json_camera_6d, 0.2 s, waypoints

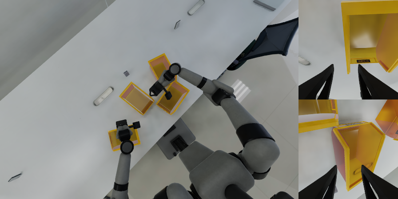R 23 -46 805, -43 43 80, -53 60 -60, 44. L -185 195 774, -26 19 95, 22 97 -14, 44. Camera 965, 0 -11 -99
{"right": {"position": [0.023, -0.046, 0.805], "rotation": [0.736, 0.676, 0.029, -0.526, 0.598, -0.604], "gripper": 0.044}, "left": {"position": [-0.185, 0.195, 0.774], "rotation": [0.939, -0.177, 0.295, 0.225, 0.965, -0.135], "gripper": 0.044}}

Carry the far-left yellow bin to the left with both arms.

{"right": {"position": [0.023, -0.046, 0.805], "rotation": [0.736, 0.677, 0.029, -0.526, 0.598, -0.604], "gripper": 0.045}, "left": {"position": [-0.190, 0.201, 0.772], "rotation": [0.931, -0.226, 0.287, 0.269, 0.956, -0.119], "gripper": 0.045}}
